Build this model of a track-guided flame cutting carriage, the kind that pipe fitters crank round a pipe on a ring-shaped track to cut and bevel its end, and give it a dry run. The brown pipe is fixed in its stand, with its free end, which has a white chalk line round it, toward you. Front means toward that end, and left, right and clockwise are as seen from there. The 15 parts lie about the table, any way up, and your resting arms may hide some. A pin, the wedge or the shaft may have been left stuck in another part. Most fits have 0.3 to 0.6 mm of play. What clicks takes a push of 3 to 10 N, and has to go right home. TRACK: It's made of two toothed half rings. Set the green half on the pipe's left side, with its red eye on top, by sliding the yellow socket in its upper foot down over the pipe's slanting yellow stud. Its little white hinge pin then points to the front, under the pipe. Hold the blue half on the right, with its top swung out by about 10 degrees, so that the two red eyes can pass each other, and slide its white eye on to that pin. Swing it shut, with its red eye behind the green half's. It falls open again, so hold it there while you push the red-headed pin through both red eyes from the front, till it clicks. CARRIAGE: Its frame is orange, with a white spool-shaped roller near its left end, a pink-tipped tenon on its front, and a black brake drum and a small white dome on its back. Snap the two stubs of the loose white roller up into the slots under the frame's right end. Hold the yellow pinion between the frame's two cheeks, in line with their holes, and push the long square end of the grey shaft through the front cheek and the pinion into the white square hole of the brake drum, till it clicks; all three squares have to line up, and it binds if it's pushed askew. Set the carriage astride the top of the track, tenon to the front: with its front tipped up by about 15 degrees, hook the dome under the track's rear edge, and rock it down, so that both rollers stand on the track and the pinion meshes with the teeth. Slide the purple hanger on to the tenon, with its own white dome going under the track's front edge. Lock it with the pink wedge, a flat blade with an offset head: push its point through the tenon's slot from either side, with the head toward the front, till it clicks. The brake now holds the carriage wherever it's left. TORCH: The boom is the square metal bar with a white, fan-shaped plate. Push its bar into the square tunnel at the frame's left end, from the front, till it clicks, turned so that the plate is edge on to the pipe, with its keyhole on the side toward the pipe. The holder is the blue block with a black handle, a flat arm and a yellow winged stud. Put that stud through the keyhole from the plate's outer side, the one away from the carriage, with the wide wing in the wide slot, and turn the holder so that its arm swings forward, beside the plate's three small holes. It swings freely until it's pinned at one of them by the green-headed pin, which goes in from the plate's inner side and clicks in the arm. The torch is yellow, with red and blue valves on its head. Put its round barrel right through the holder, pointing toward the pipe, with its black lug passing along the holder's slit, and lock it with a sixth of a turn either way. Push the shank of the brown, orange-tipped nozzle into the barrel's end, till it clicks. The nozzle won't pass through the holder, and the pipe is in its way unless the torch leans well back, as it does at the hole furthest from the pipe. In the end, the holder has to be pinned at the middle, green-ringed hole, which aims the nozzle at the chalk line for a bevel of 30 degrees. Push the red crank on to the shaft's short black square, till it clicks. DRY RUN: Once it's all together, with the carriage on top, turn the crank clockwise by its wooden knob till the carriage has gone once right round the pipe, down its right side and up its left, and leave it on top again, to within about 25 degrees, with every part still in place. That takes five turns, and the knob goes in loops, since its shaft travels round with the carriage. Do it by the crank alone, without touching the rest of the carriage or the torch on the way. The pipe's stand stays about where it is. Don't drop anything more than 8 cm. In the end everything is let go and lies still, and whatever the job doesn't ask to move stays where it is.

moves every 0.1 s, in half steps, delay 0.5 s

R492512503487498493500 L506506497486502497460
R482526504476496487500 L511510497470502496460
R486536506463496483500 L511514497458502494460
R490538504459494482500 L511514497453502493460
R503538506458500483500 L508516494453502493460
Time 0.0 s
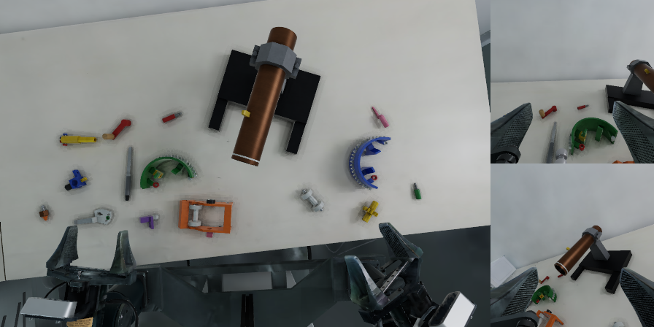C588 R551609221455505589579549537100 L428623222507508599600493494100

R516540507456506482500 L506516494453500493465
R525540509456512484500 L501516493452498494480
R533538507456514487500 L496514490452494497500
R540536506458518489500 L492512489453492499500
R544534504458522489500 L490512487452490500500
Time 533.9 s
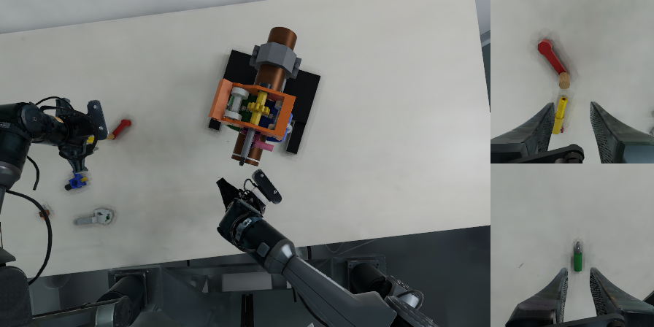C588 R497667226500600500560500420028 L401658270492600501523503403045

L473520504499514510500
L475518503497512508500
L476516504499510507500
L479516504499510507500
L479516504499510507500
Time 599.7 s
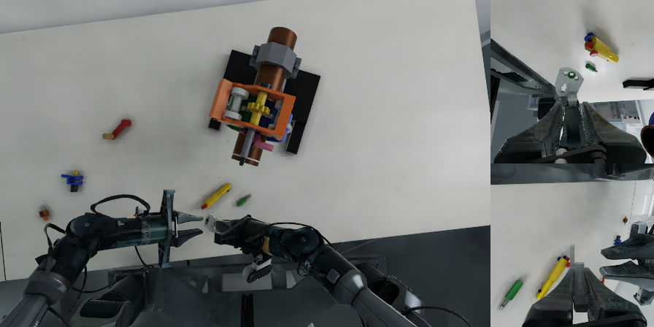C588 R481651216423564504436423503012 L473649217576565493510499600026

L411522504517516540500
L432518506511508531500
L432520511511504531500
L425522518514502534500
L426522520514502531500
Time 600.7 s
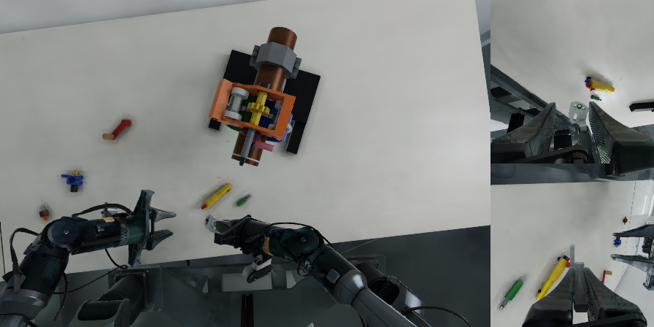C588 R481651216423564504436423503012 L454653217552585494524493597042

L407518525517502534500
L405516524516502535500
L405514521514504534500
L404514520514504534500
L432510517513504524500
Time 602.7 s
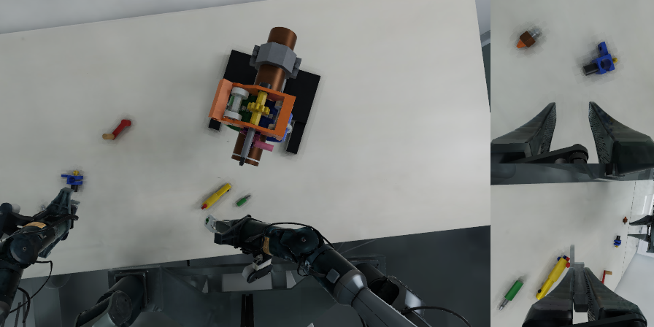C588 R481651216423564504436423503012 L387662224476595520542492590042

L434502493504540533500
L443504494506546531500
L460506497506550525500
L477510500507552521500
L500514503508552514500
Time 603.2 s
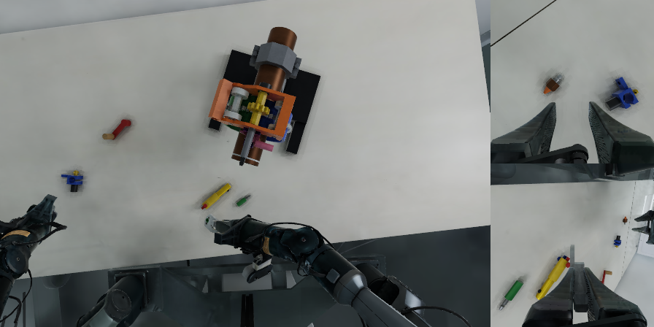C588 R481651216423564504436423503012 L370661222459587527555500584042

L516516504511554511500
L533518507513554507500
L545516511516556504500
L558514513520554500500
L568512514523554497500
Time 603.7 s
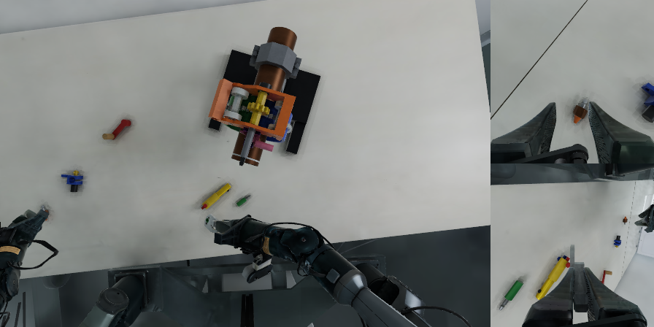C588 R481651216423564504436423503012 L357661219452577542576511565042

L576508517525552494500
L581504521528550492500
L581502527531548492500
L575500533531544492500
L558498527525532494500
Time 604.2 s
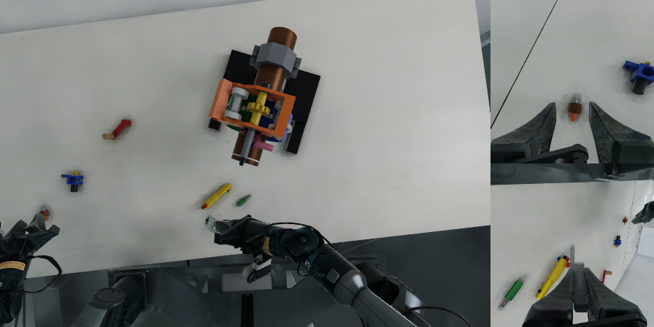C588 R481651216423564504436423503012 L361664219467571562592511537042

L542502528521524496500
L531506528517518497500
L524508530516516496500
L517504528514514497500
L513502527513512499500
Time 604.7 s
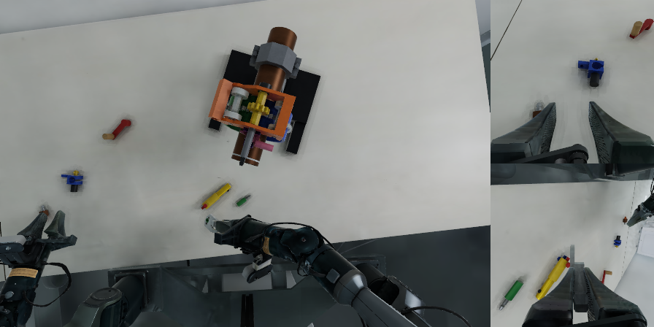C588 R481651216423564504436423503012 L373666223491560579600504508042

L511500525513510499500
L510500524513508499500
L510500524513508499500
L510498521513506499500
L508496517510504499500
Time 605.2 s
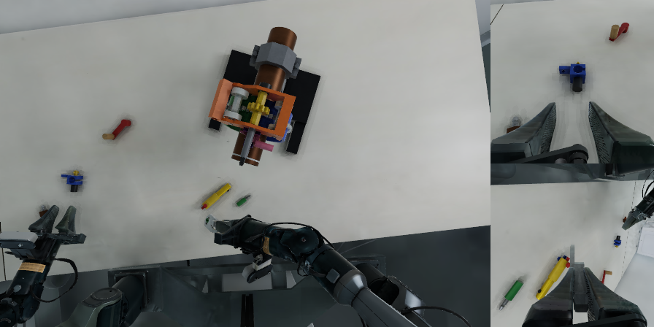C588 R481651216423564504436423503012 L378669226502555584600501496042

L506492514510502499500
L504492513508500500500
L506490511507500499500
L506490511507500499500
L507490510508500497500
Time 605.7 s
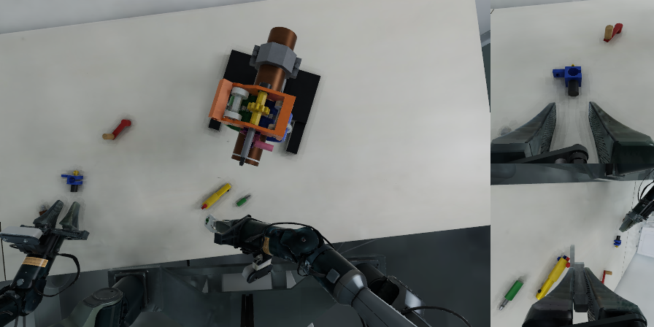C588 R481651216423564504436423503012 L379671229507552585600501491042

L504492507507500499500
L504496504
L504500501
hold
hold
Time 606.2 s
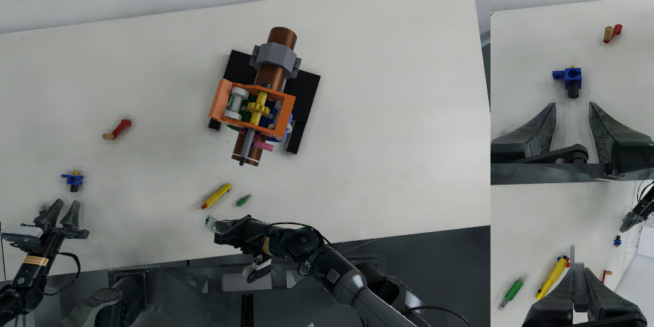C588 R481651216423564504436423503012 L379671230507551586600502491042

hold
hold
L504510510
L507518518
L506516517
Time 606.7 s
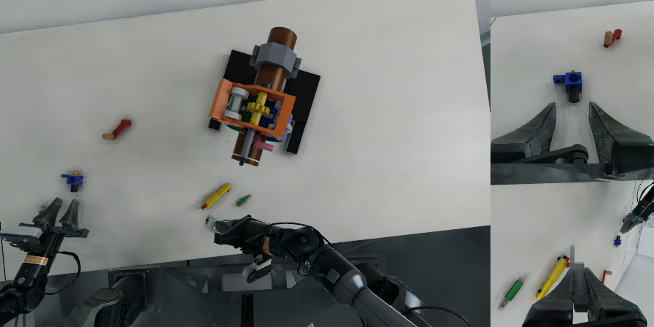C588 R481651216423564504436423503012 L379670231507549587600502491042

L503514517
L501510518
L500508514
L499506513
L497506514
L499508516
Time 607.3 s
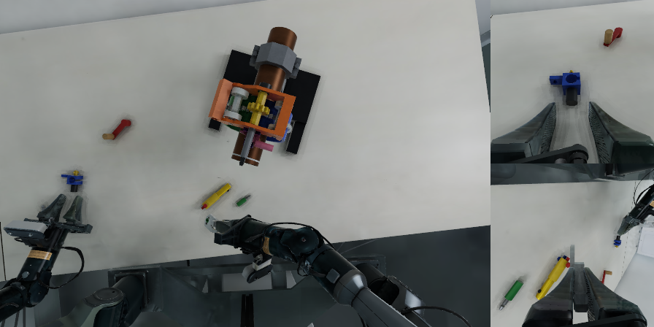C588 R481651216423564504436423503012 L380672233507549587600502491042

L497506511
L494504508
L493502507
L494502508
L493502510
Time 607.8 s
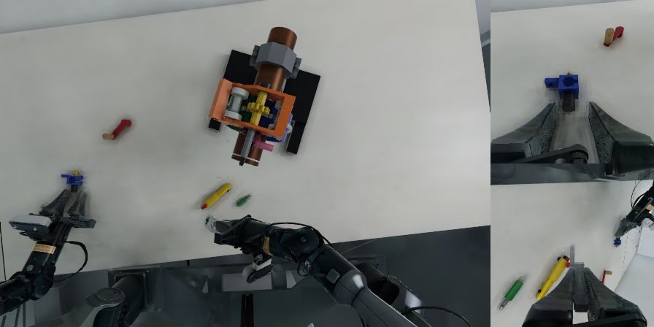C588 R481651216423564504436423503012 L381674236508549587600501491042

L493500507
L492498503
L492498503
L492498503
L492498503501500501460
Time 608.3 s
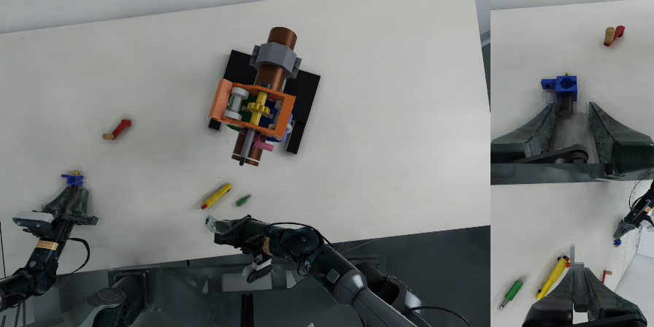C588 R481651216423564504436423503012 L382675238508549587600500491042

L493498501501500501460
L497500500500500500474
L500500500500500500485
L500500500500500500485
L500500500500502500485
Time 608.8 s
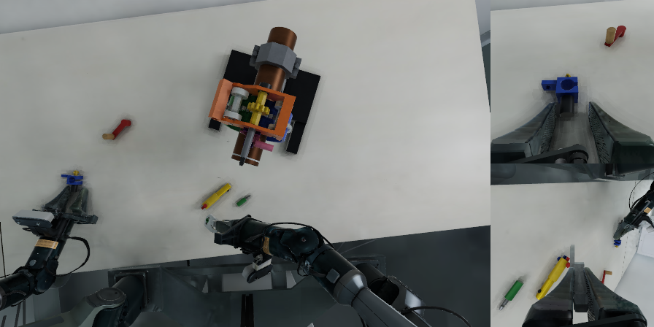C588 R481651216423564504436423503012 L382675238508549587600501491042

hold
hold
hold
hold
hold
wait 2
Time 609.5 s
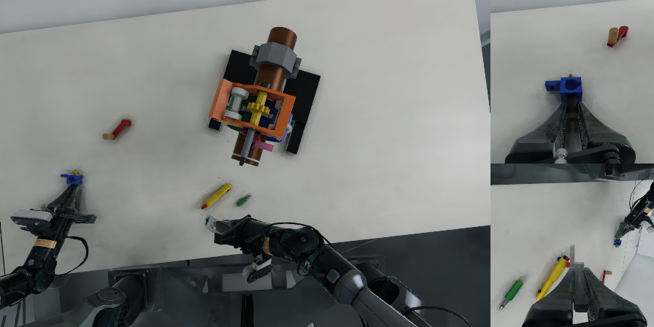C588 R481651216423564504436423503012 L380675239507549587600502491016

hold
hold
R497474514489510508490 L500486500
R494448528479518516490 L501470499
R493426538472524523490 L500458500
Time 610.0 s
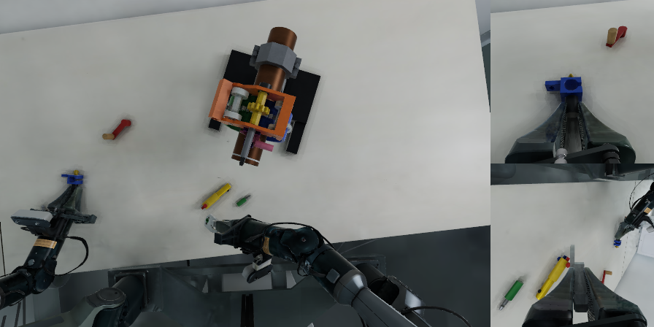C588 R481651216423564504436423503012 L381675239508549587600502490016

R490416541469526525490 L503454500
R493416538466526525490 L520440514499498496490
R496420538465526524490 L535428530499498493490
R497430531469522523490 L548426537501500490490
R497440525473518518490 L555432535501500490490
R497444523475516517490 L555438533501498490490
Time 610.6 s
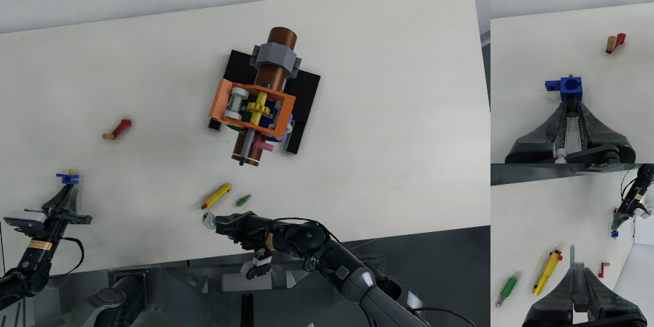C588 R481645221419559505443420519012 L380670239507548587600502490016

R499458516484512513490 L538458521501498493490
R499460516484510513490 L538458518503496492490
R497458517483512514490 L544452521506496492490
R499450521479514516490 L554442526508496489490
R499460516484510513490 L538458518506496492490
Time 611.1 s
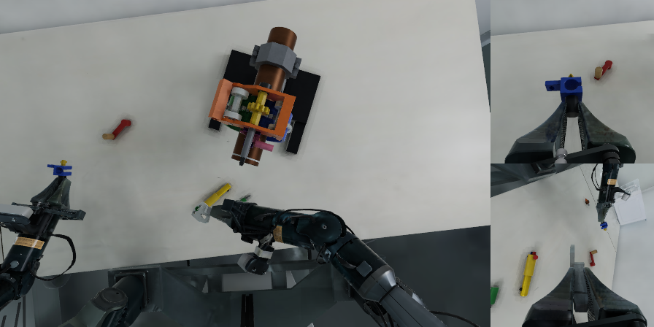C588 R481632228413548508460421546012 L387656245510547588599499489016

R499460516484510513490 L540458514507496490490
R499458516482510513490 L547452516508496489490
R499452518479512516490 L558444518511498486490
R497462514484510513490 L542458511508496489490
R499464513484510513490 L542458509509498486490
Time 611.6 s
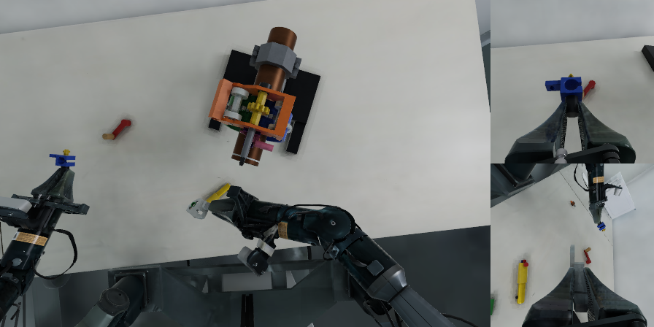C588 R481625232410542509471425560012 L396645251513543589599495488016

R499460516482510516490 L549454504510498484490
R500452520479512518490 L561446507511500483490
R499460516484510516490 L544460504509498486490
R499460516482510516490 L544460501509500483490
R499460518480510517490 L551456497509502480490
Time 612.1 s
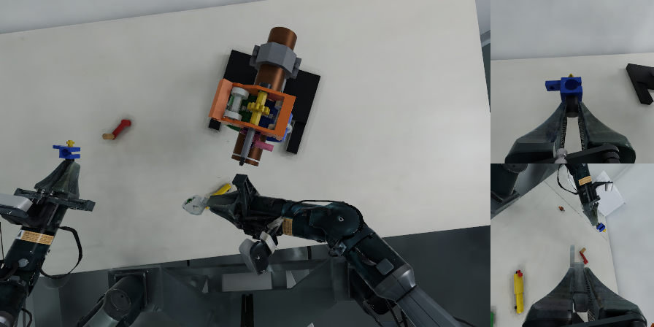C588 R481619234408537511481433571012 L406636255517536592598489487016

R499456521476512518490 L562448494511504477490
R499464516483508514490 L545460494509500483490
R499466516483508514490 L545460492509502480490
R500464517480508517490 L551456489510504476490
R500462520476510518490 L561450485511506472490
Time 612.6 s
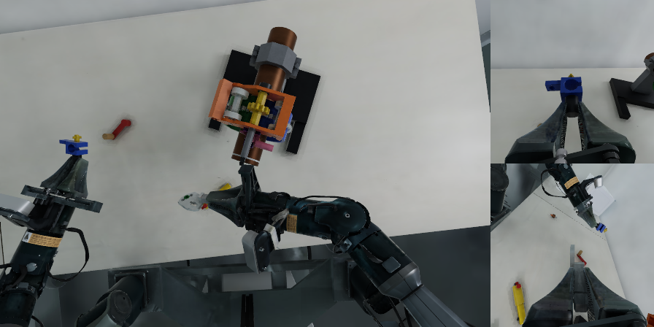C588 R482615237406532512491442581012 L417627256522528593597481483016

R500470517482508516490 L544462487509502480490
R500470520482508516490 L542462483507504476490
R500470523477510517490 L547458479507506473490
R500470523476510518490 L552456476507508470490
R501472527472510520490 L555452470507510467490
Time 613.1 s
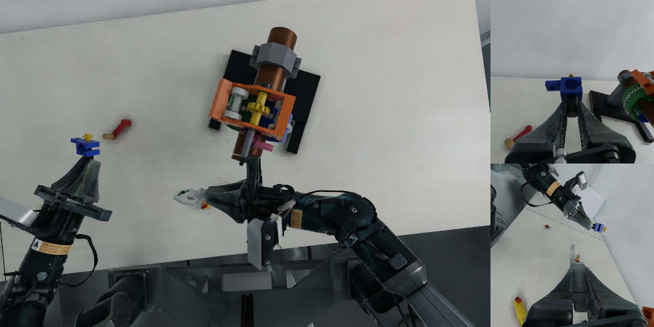C588 R482609240404525514501454589012 L430617255531518593592469476016

R503472528469510523490 L555452468504512465490
R503476525472510520490 L544460470503510469490
R504476530470510521490 L545460466501512467490
R506476534469510523490 L547458462501514462490
R504482527476508518490 L534470469500510469490
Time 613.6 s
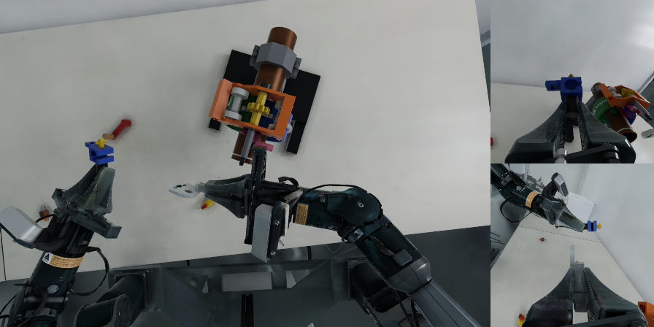C588 R483605243403517516510469595012 L441608251539507592584456467016

R501486518487506513490 L531468466499512467490
R499490510496502507490 L535464459497514463490
R499492507 L540460452494520458490
R500494506 L537462452493520456490
R500494506 L533466453490522456490
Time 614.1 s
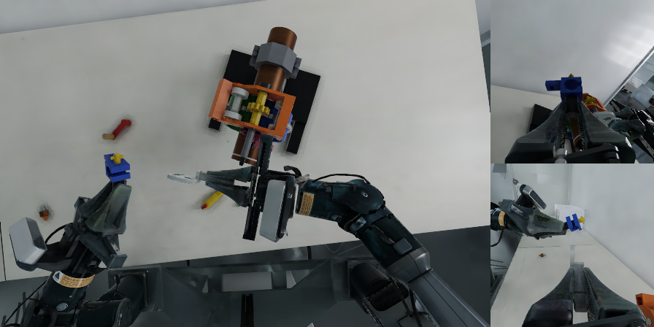C588 R484602249402509520520492598012 L453599245549494587568440457016

R499494504 L530470453487522456490
R499496504 L524474456486522458490
L521476459483522458490
L517482463480522460490
L516484465479522459490
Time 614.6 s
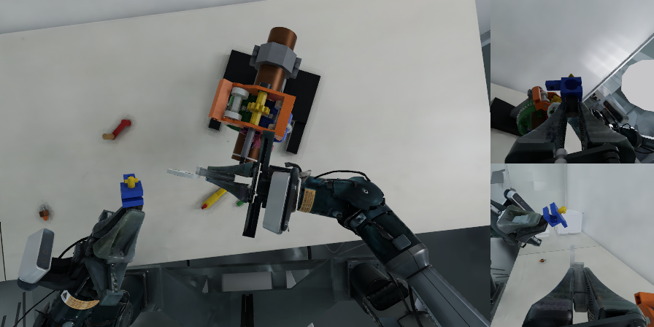C588 R484601250402506521521497598012 L463591236558482579544425451016

L513490467476520462490
L511494472476520462490
L509500480472518463490
L509506486469518463490
L508516494466516466490
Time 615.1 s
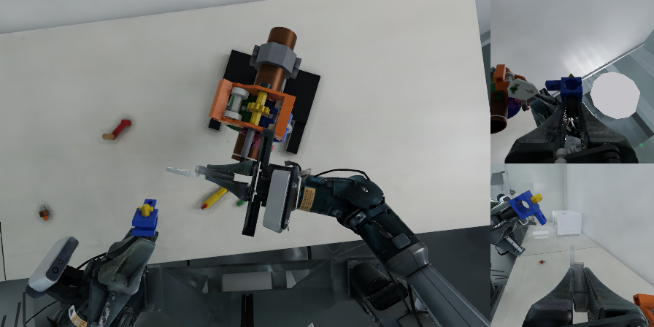C588 R484600250402506522521497598012 L470585227565473571512411455016

L510526501463512469490
L508544517460506474490
L506554528462500482490
L500548528470496487490
L500540525479496493490
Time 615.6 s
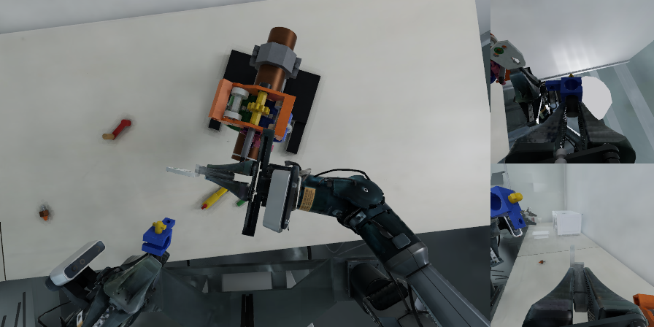C588 R484600250403506522521497598012 L473584221567468567482405473016

L497530523486494497490
L497526523489494497490
L496520518493494499490
L494512517496496499490
L494506517
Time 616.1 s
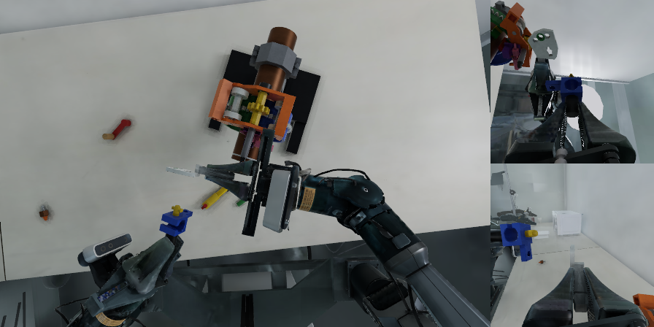C588 R484600250403506522521497598012 L475592225566476571468405498016

L499502518
L503498517
L503492517
L503488511
L503488506
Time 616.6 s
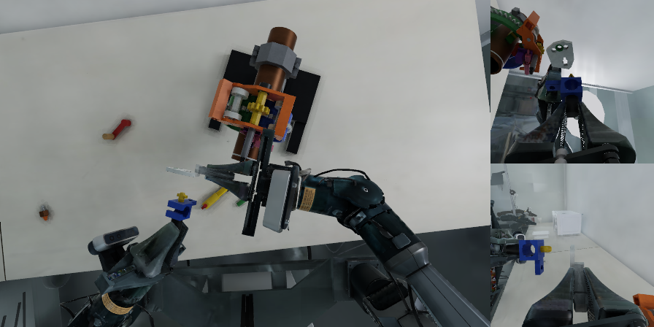C588 R484600250403506522521497598012 L476596229564481574467406504016

L501490501
L499490501
L499490501
L499490501
L500492500
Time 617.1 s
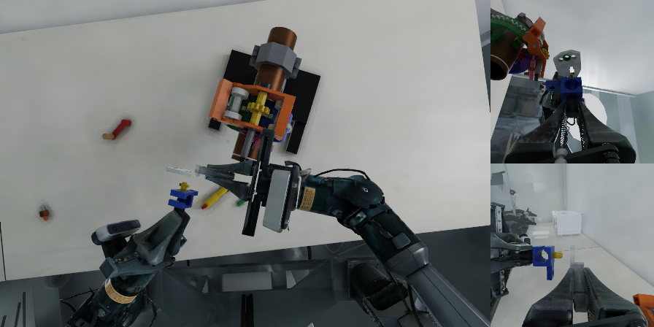C588 R484600250403506522521497598012 L476598232564483575468405506016

L500494500
hold
hold
hold
hold
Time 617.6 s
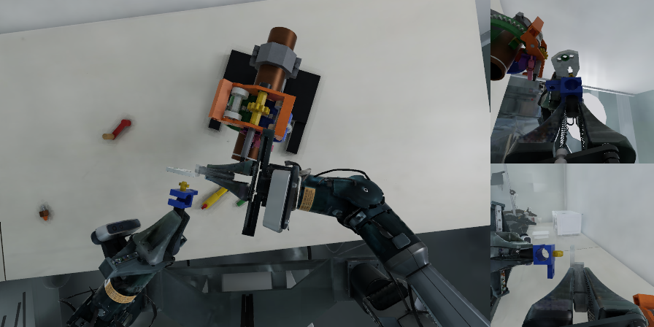C588 R484600250403506522521497598012 L476598232564482575468405505016

hold
hold
hold
hold
hold
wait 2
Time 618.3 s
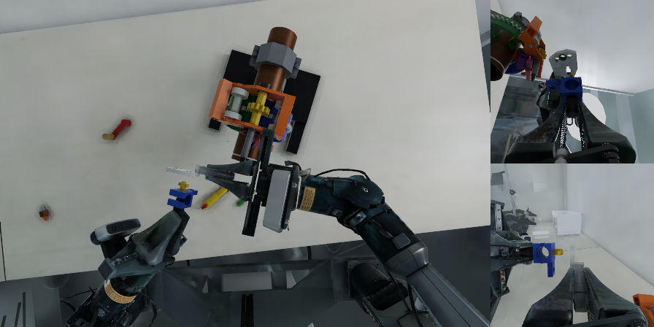C588 R484600250403506522521497598012 L476597232564482575468405504016

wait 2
R523486503499502501490
R545472506497502506490
R566464501494502506490
R578464490492500506490
R572474485490500501490
R571490472483500500490
R574504463476500496490
R568510460475498494490
R551530452467498493490
R535548445460496491490
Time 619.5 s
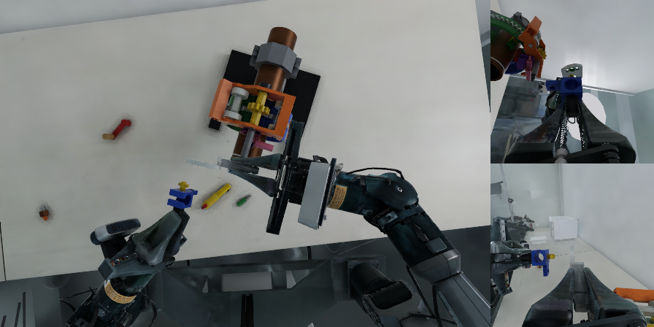C588 R493594253403502524524499597012 L476597232564482575468405504016

R510566442456496493490
R487574445455494494490
R483556460469496497490
R466552466472498500490
R455556472472500503490
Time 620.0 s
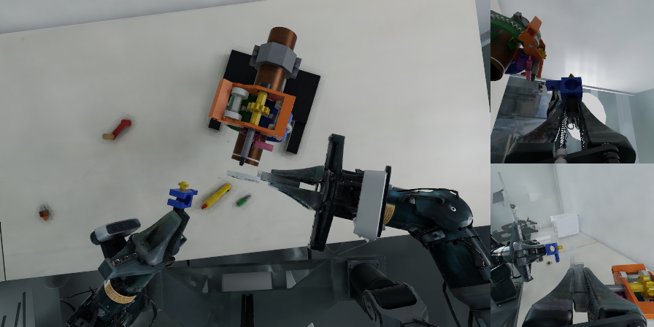C588 R509594247403507524525515596012 L476597232564482575468405504016

R449560474470500504490
R443564486472506506490
R438564491473510507490
R445556496479512507490
R449556511483518508490
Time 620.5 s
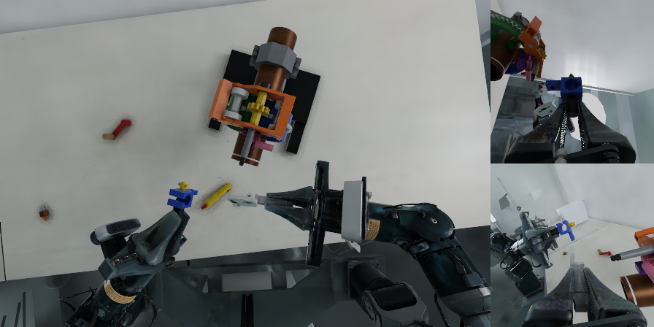C588 R506604238402513518521538590012 L476597232564482575468405504016

R450556524486524508490
R467544518490520504490 L501500499490500504490
R484526507494512500490 L503500497480498508490
R496514496 L508508494467500513490
R500512492 L511518494458502514490
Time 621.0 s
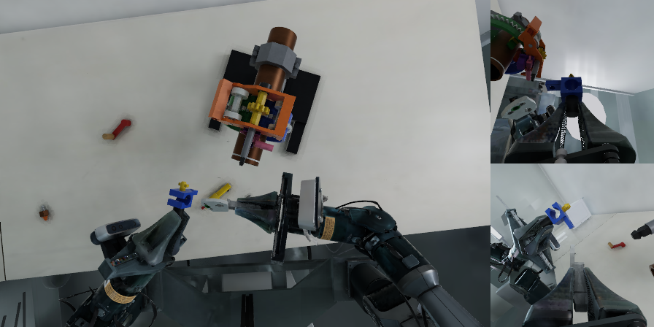C588 R494615235402509519521556580012 L476597232564482575468405504016

R500514489 L510526493452504514490
R499514487 L508530489452504514490
R499512490 L504532484449504511490
R500508494 L500532480449502511490
R501504499 L499532473450504510490
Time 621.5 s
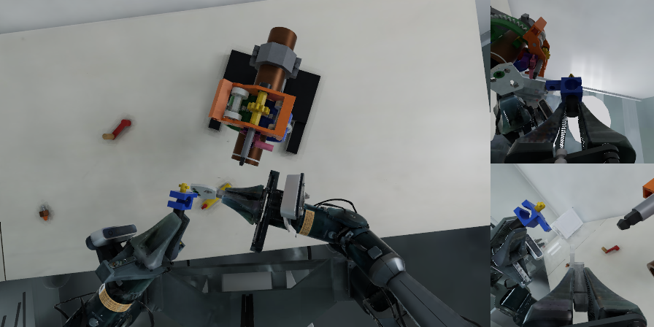C588 R489620239405506530527561574012 L477596232564492576472405513016

L500534466450506510490
L506530460455510506490
L511526460462514501490
L509518472476512499490
L508514489486508497490
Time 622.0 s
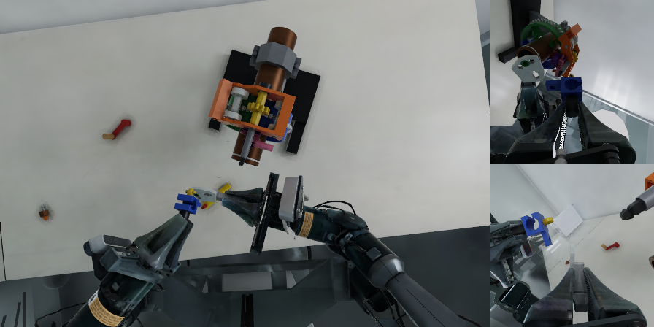C588 R489621238405507529527561574012 L477600229564522573481411543016

L510512501493506496490
L508510506
L508512506
L507522507
L506526511494500503490
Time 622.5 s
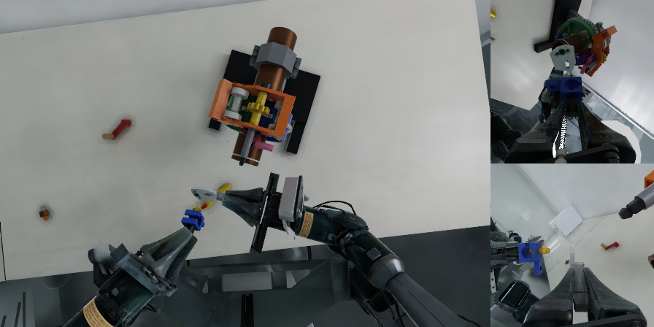C588 R489621238405508529527561574012 L478604223568540562487424564016

L504528513493500501490
L504530513493498501490
L503526508493498501490
L501524504493498501490
L499520501
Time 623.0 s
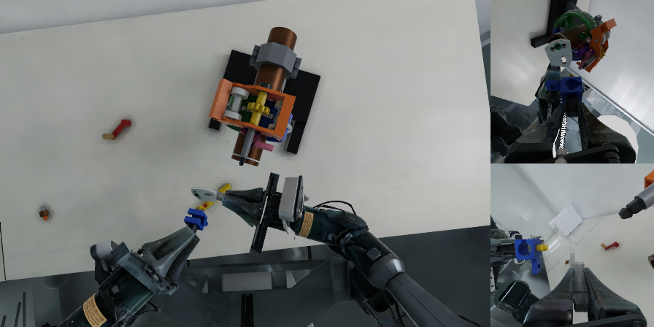C588 R489621238405508529527561574012 L480603223570537560486424563016

L500520500
L500520500
L500520500
L500516500
L500510500
